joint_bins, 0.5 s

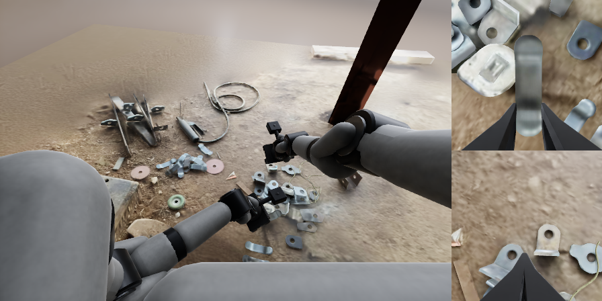R joints -43 -13 28 -9 -30 16 -12, 652 -117 122, 56 17 -81, 26 -97 -3, 0. L joints -5 19 -50 -97 -14 48 -30, 414 -67 70, 17 -46 -87, -94 -35 0, 23. Torso joints 27. Base. Camera 65 59 752, 70 -1 -72, 0 -100 1

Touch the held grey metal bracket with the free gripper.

114 128 122 172 124 85 128 0 133 149 157 107 145 119 129 0 129 128 128 128
